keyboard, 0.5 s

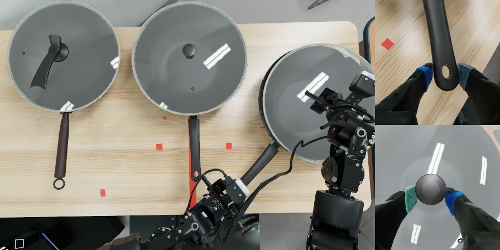R 359 687 122, 29 84 46, 86 -1 -52, 34. L 129 765 -108, 63 70 33, 60 -16 -79, 30. Camera 851, -2 100 9, 100 2 0

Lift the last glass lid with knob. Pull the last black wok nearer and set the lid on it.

R> f1 x34 L> x30
